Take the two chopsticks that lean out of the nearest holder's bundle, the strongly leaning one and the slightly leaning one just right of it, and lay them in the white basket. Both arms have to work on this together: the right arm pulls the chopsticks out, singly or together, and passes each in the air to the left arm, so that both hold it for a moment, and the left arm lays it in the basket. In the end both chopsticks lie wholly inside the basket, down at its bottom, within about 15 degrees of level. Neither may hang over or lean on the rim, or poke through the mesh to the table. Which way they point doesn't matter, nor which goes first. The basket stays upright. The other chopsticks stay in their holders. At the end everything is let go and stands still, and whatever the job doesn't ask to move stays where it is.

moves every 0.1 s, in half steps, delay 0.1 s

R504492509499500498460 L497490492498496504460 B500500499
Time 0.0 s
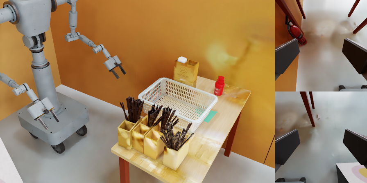C534 R352805597554575462441501420088e236751675 L461812772556573460441501419088e350752859 E500540

R501480509498500497460 L500470486495494506460
R507466527495498493460 L496448471489490513475
R512454541494496492473 L494428457486484515492
R516442557493496490487 L490410444482478520500
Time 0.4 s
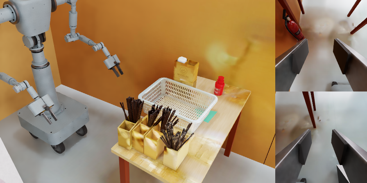C534 R355798604558572461443502418030e234751680 L458804767551576460449490414047e350752852 E500540

R521432564491496487495 L487400433478476525500
R521430571491494487500 L489394432477476526500
R521430571491494487500 L487396433478476528500e542490424
R521428571492496486500 L490394434478476525500e552486434
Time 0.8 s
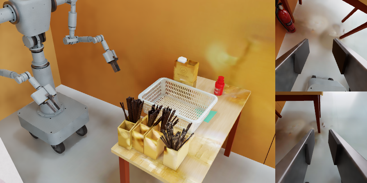C534 R360783620566563460447501415026e231752689 L453785752540581457472466410046e353751833 E500540

R521428571494496487500 L491396435478476525500
R522426573491494487500 L490394434480474527500
R521428571491494487500 L488394430478474525500e551472430
R521430571492494486500 L488394430477474526500e558472447
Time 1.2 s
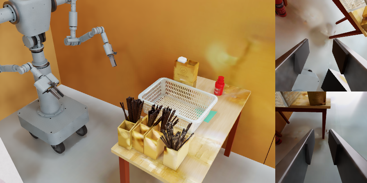C534 R365768637573554459451501413026e230751700 L448764737531582451500449414046e361746815 E500540

R522430573492494486500 L489398436478476525500
R522430573492494489500 L488396435478476525500
R521430571494494487500 L487396433477474526500e539458433
R518440561494496487500 L490408441480478524500e544466459
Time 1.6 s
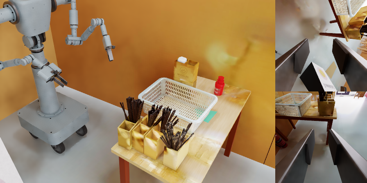C534 R371752654581544460456501410026e230750710 L444743723523579444529439426046e368738800 E500540

R516450550493498490500 L495420455485482518500
R510466535495498493500 L498442470489486512500
R505478521 L499462478491492509500e531492502
R500490507 L504480492496496501500e531502520
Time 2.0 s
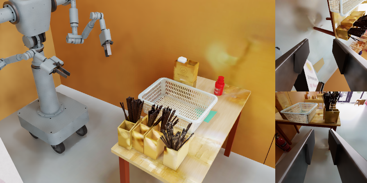C534 R373744662583539460457500410026e231749716 L441731715518577439544438435046e373732793 E500540

R499496498 L508494504
R498500494 L505498504
R498500494 L507496503
R497500492 L508496504
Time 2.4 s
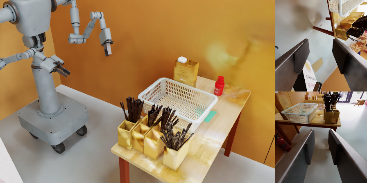C534 R374743663583538460457500410026e231748717 L442730715520577439543438434046e376733795 E500540

R497502492 L504498502
R499500496
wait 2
B505500499
B510501499
B515501499
B518501499
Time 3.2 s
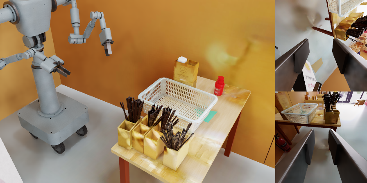C534 R374743663583538460457500410026e232748717 L443730714520577439543437435046e377733794 E500540

B519501498
B519502498
B519502498
B519502498
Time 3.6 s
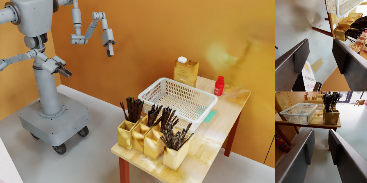C534 R379743659583538460457500410026e236748714 L447730711520577439542437435046e381733791 E500540

B519502498
B519502498
B519502498
B519502498
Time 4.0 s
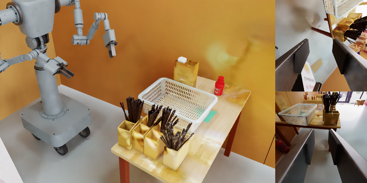C534 R382743656583538460457500410026e240748711 L451730708520577439542437434046e385733788 E500540

B519502498
B519502498
B519502498
B519502498
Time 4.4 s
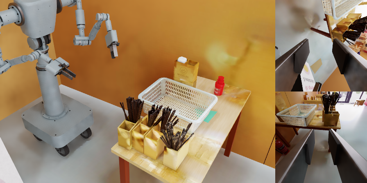C534 R386743653583538460456500410026e244748709 L455730704519577439542437434046e390733785 E500540

B519502498
B519502498
B519502498
B519502497
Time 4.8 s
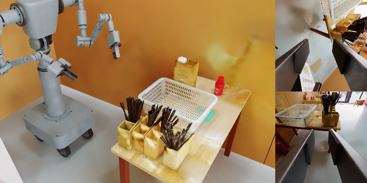C534 R390743650583538459456500410026e248748706 L459730701519577439542437434046e394733782 E500540

B519502498
B519502498
B519502498
B519502498
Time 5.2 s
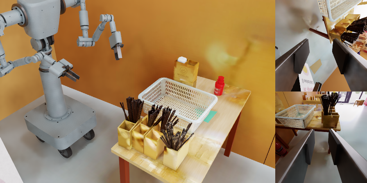C534 R393743648583538459456500410026e252748704 L463730698519577439542437434046e398733779 E500540

B519502498
B519502498
B519502498
B519502498
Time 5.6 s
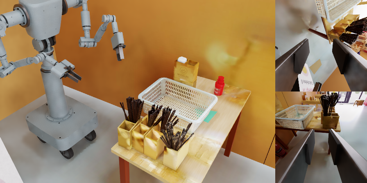C534 R397743645583538459455500411026e256748702 L467730695519577439541437434046e402733776 E500540

B519502498
B519502498
B519502498
B519503498
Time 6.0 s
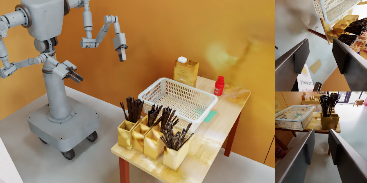C534 R402743641582538459455500411026e260748699 L471730691518577439541437434046e407733773 E500540

B519503497
B519502498
B519502498
B519502498
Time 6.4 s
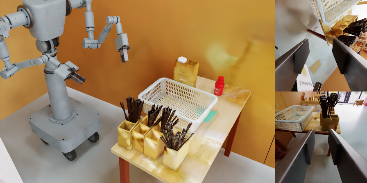C534 R405743638582538458455500411026e264748696 L475730688518577439541437434046e411733770 E500540

B519502498
B519502498
B519502498
B519502498
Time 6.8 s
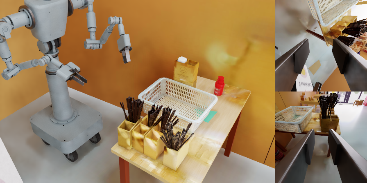C534 R409743635582538458454500411026e268748694 L479730685518577439541437433046e415733767 E500540

B519502498
B519502497
B519502498
B519502498
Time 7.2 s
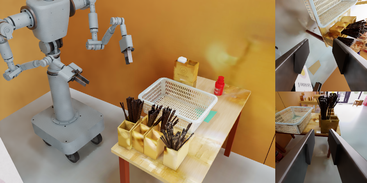C534 R413743632582538458454500411026e272748691 L483730682518577439540437433046e419733764 E500540

B519502498
B519502498
B519502498
B519502498
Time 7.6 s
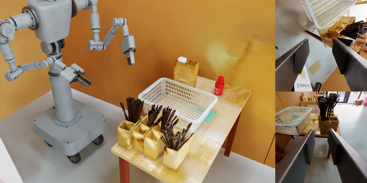C534 R416743629582538457454500411026e276748689 L487730678518577439540437433046e423733761 E500540

B518502498
B518502498
B518502498
B519502498
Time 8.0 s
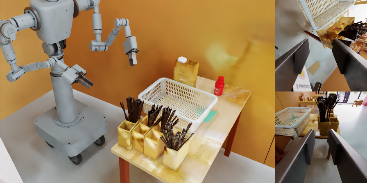C534 R420743626582538457453500411026e280748686 L491730675517577439540437433046e428733757 E500540

B519502497
B519502498
B519502498
B519502498
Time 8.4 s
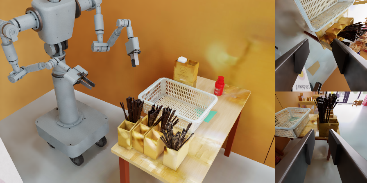C534 R424743623582538457453500412026e284748683 L495730671517577439540437433046e432733754 E500540

B519502498
B519503498
B519503498
B519502498
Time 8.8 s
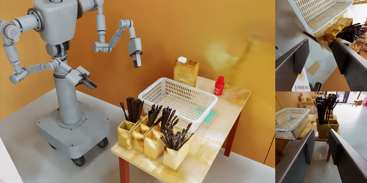C534 R428743620581538456453500412026e288748681 L499730668517577438539437433046e436733751 E500540

B519502498
B519502498
B519502498
B519502498
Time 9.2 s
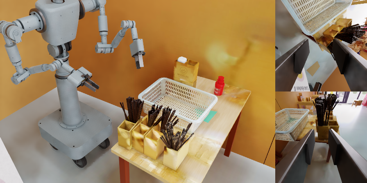C534 R432743616581538456453500412026e292748678 L503730665517577438539437433046e441733748 E500540

B519502498
B519502497
B519502498
B519502498
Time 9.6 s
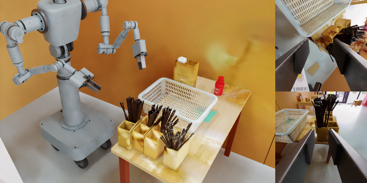C534 R435743613581538456452500412026e296748675 L507730661517577438539437432046e445733745 E500540

B519502498
B519502498
B519502498
B519502498
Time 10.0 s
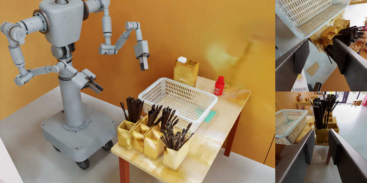C534 R439743610581538456452500412026e299748673 L510730658516577438539437432046e449733742 E500540

B519502498
B519502498
B519502498
B519502497
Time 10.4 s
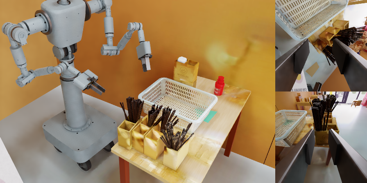C534 R443743607581538455452500412026e304748670 L515730654516577438539437432046e453733738 E500540

B519502498
B519502498
B519502498
B514502498
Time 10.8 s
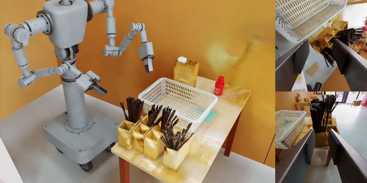C534 R447743604581538455451500413026e307748667 L518730651516577438538437432046e457733735 E500540

B509501499
hold
hold
hold
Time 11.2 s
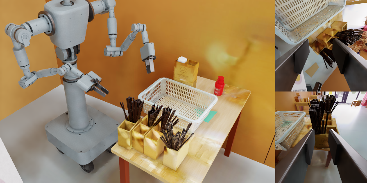C534 R448743602581538455451500413026e310749666 L520730649516577438538437432046e459733734 E500540

hold
R505502496
R512504493503498503500
R525508483505498509500
R535508474504498512500
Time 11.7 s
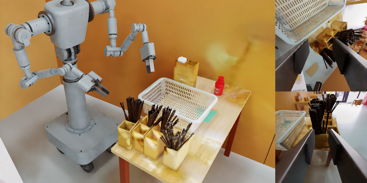C534 R450744601580541456452500412026e313749664 L520730649516577438538437432046e459733734 E500540

R546512468506496513500
R552512463505496516500
R548508464505498516500
R541506472506498513500e563498438
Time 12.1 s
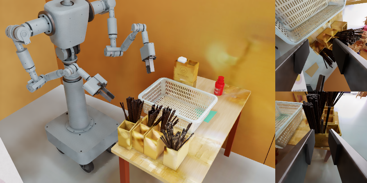C534 R459748594575552460454498411026e328750655 L520730649516577438538437432046e459733734 E500540

R529500479504498507500e539500443
R520496484
R509498492
hold
